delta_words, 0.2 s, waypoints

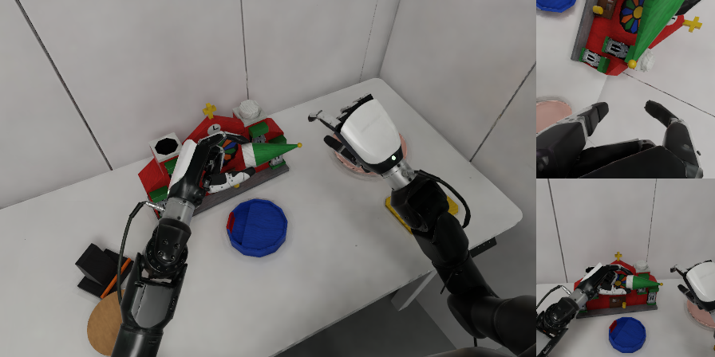R 99 524 509, -51 53 68, -56 -80 21, 43, tips -9 118 178, -8 184 179, -9 118 108, -35 125 113, -59 129 105. L -43 545 460, 92 22 32, -21 -41 89, 44, tips 9 116 182, 9 183 180, 12 122 112, 39 125 116, 64 129 106. Camera 789, 0 80 60, 100 0 0

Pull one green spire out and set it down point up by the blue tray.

R left 8 up 1 near 39 tipnear 1 ccw 2 tipleft 3 open 13t500498500i500502500 L right 9 down 15 away 2 tipaway 1 ccw 2 tipright 6 close 21t500500500
